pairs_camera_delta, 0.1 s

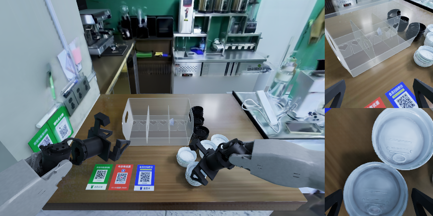R 147 248 649, -40 53 75, 64 -43 64, 89. L -159 110 582, 52 -9 85, 82 33 -46, 89. Base. Camera 635, 0 -81 -58

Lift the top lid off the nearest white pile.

R: position x=+0 y=-1 z=+1 rotation rx=+0.2 ry=+0.0 rz=+0.0 grip=-5 | L: position x=+0 y=+0 z=+0 rotation rx=+0.0 ry=+0.1 rz=+0.0 grip=-1 | base forward=+0 left=+0 turn_left=+0.0
